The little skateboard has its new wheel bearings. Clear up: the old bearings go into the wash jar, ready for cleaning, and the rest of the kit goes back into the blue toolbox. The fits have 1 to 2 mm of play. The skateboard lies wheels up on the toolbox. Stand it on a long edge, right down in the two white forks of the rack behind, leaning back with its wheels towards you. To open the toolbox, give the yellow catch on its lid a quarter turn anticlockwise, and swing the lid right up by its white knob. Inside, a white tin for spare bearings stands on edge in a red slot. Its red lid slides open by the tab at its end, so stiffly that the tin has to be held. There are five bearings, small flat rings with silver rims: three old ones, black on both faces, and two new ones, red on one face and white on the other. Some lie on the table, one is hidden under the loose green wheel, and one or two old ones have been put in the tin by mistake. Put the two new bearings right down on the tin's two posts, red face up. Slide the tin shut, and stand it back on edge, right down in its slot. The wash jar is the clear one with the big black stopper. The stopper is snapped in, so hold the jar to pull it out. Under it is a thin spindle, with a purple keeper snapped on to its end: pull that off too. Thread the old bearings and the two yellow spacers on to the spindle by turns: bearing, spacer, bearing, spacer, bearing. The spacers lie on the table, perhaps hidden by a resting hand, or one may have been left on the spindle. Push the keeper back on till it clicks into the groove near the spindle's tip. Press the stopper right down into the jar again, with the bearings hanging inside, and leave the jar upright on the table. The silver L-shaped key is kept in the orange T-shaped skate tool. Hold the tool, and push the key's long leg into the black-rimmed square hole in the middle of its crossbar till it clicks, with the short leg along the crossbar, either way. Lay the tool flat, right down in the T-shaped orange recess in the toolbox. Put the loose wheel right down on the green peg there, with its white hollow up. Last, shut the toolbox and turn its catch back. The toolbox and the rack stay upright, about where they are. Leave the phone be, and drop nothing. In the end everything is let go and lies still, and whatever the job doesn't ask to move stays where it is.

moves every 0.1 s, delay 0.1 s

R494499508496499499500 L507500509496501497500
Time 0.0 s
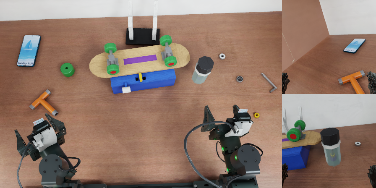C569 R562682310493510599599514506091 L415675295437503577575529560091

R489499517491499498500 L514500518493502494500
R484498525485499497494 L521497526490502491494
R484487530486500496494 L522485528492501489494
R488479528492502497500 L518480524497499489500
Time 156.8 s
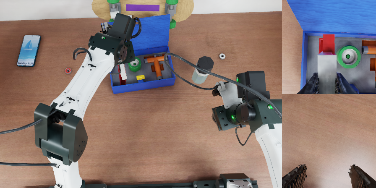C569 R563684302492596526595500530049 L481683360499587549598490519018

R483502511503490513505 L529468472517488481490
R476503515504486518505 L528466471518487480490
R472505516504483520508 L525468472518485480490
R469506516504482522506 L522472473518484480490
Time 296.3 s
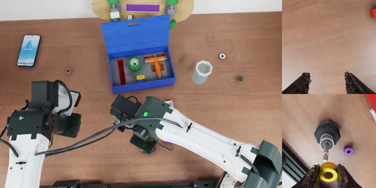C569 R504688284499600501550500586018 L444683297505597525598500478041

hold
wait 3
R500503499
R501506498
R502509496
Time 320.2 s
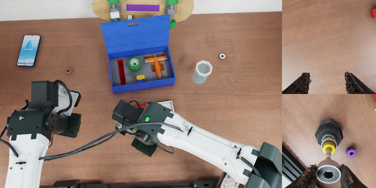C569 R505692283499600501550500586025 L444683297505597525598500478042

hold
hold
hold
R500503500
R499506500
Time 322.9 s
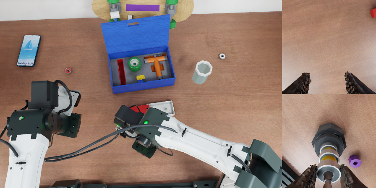C569 R505701283499600501550500587025 L444683297505597525598500478042

hold
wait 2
R500500500499500500514
R501500500499500500513
R500500500500500500510
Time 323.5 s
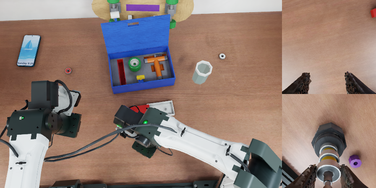C569 R505702283499600501550500587037 L444683297505597525598500478042

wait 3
R495494503501500502500
R490489506502500504500
R491478505502500504500
R492467504502500504500
R501460506502503504500 L508497505499499500500
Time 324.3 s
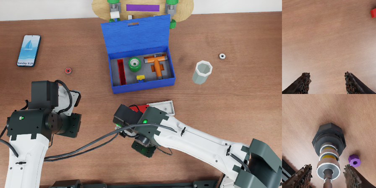C569 R505700283499600501550500587037 L444683297505597525598500478042

R510457508503506505500 L516495509498498500500
R517454510505509506500 L522492513498497499500
R510462510505507507500 L516494508498496499500
R514471512506509507500 L521493509498494500500
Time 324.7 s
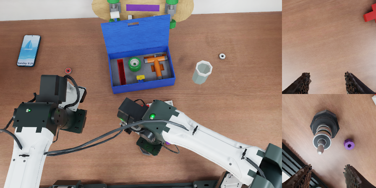C569 R510689283500600501555500584037 L450682301506597523598499478042

R522479513506512506500 L530491510497493500500
R532481514506514506500 L538489514497493500500
R528486509505511504500 L527492511498492500500
R530489508505511503500 L528494508499491500500
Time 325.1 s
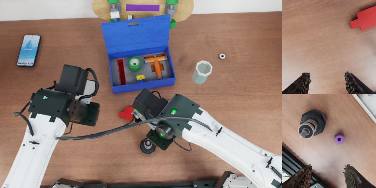C569 R518684287495600505565499576037 L460679304506598520598498480042

R532491509504512502500 L532494505499491501500
R538490511505515502500 L540493506498491501500
R529490508505511502500 L529495505499491501500
R529491507505510502504 L529497502500491501500
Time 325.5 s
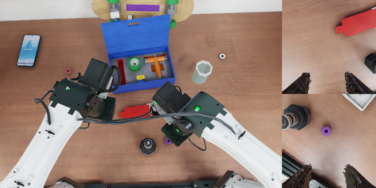C569 R528682290495599509575498567037 L472677306505598518599498484042

R532492508504511502500 L533497499500491502500
R538492510505513502500 L541498498500492502500
R529493507504509502500 L530500500500492501500
R529493506504508502500 L528502497501492501500
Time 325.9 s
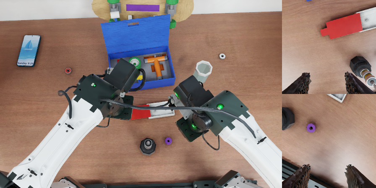C569 R538681293494599513584498555040 L484676306503598518599499487042

R532494507504509502500 L531503494501492501500
R536494508504511503500 L539505491501493502500
R526494504504507502500 L530505493501493502500
R525496504504506503500 L528508491502492502500
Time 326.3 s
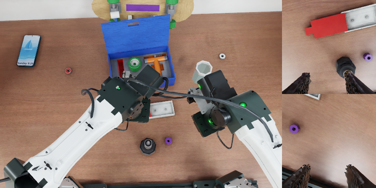C569 R550680296496599517591496542040 L496678303502598518600500491042

R528498506504508503500 L529510489503492501500
R533498509505510503500 L535513487503493501500
R523498507505506503500 L527511491502494500500
R523499506505506503500 L526513490503493500500
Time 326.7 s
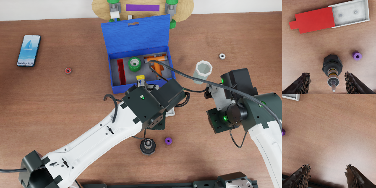C569 R560681298498598519595496530040 L506681298500598519600501494042

R526499507505507503500 L527516488504494500500
R531499509505509503500 L532522483503494500500
R522499507505505503500 L522520487502494501500
R516499506504503503505 L517525487502494502500
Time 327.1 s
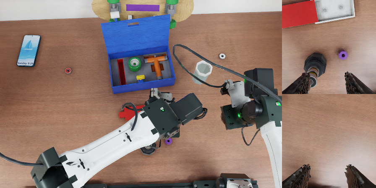C569 R570681301499597523598497518040 L516686294502598522600499497042

R513500505503503503505 L516530485502495502500
R515500506503504502500 L516538481502496503500
R511501505503503502500 L508535483500496505500
R505501503 L503533487500496505500
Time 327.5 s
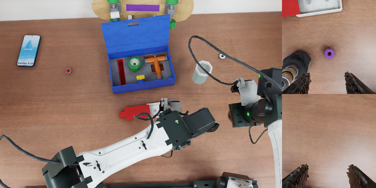C569 R575682302499597525599498512045 L523693289503597524600497499042

L501530490501496504500
R498499502 L500531490501497504500
R499498502 L498529490501498505500
R499498502 L495522493500498505500
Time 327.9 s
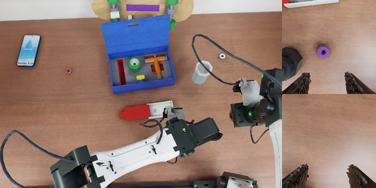C569 R575682302498597526599499512045 L526700287503597525600496502042

R499498501 L493520495500498505500
R499498501 L493520496500499504500
L492521496500499504500
L491521496500500505500
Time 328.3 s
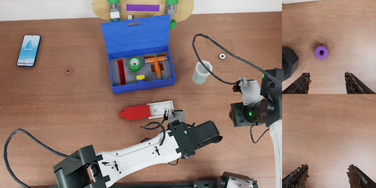C569 R575682302497596526599499513045 L527702287503597525600496503042

L492521496500500505500
L492521496500500505500
L492519496500500505500
L491516496500500505500
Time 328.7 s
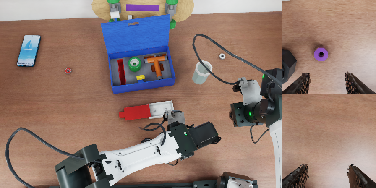C569 R575682302497596527599499513045 L527705287503597525600496503042

L492513496500500505500
L492512496500500505500
L492512496501500504500
L492511496501500504500
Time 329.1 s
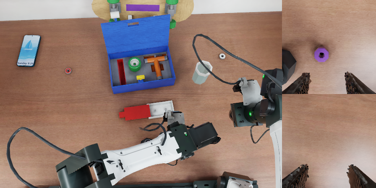C569 R575682302497596527599499513045 L526706287502597525600497503042

L493509496500500504500
L497505498
L497502499
L498501499
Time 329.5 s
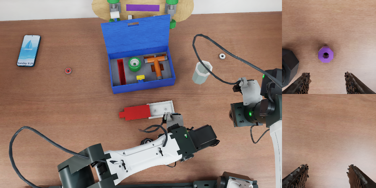C569 R575682302497596527599499513045 L525708286499597525600500503042

L498500499
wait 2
L498507501
L497514502
L497519504
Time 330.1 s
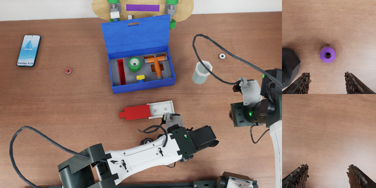C569 R575682302497596527599499513045 L524711286499597525600501503042

L498520506
L498514506
L499512506
L500510508
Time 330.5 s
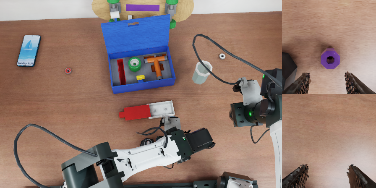C569 R575682302497596527599499513045 L524716286498597525600501503042

L500511509
L499509508
L499507508
L500507508
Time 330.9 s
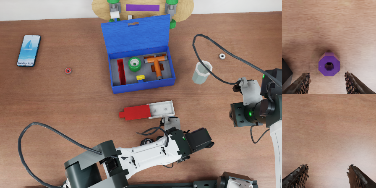C569 R575682302497596527599499513045 L524719287498597525600501503042

L500508508
L500510508
L499508507
L499504507
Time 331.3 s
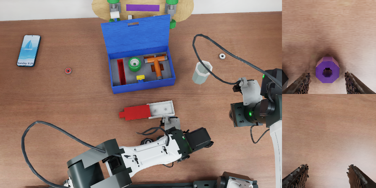C569 R575682302497596527599499513045 L524721287498597525600501503042

L499501507
L500500507
L500501506
L500501506
L500501505
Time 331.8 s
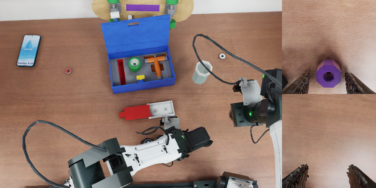C569 R575682302497596527599499513045 L524722288499597525600501503042

L500500502
hold
hold
hold
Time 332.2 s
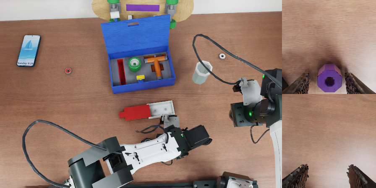C569 R575682302497596527599499513045 L524722289498597525600501502042

L501500500500500499460
L501500500500500499460
L500500499500500500478
L499500499500500500478
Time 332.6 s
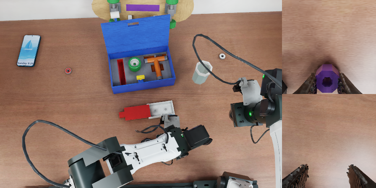C569 R575682302497596527599499513045 L524722289499597526600500502023

L500500499500500500478
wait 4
L507494503501500498490
L514489506502500496490
L513471506502501496490
L512453505502502496490
L509438505501508495490
L508427506501514493490
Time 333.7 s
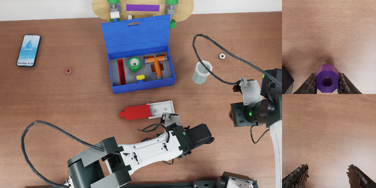C569 R575682302497596527599499513045 L523715289496597524600504500023

L506430506501520493490
L503439504500523494490
L499450500499526496490
L498455499499527496490
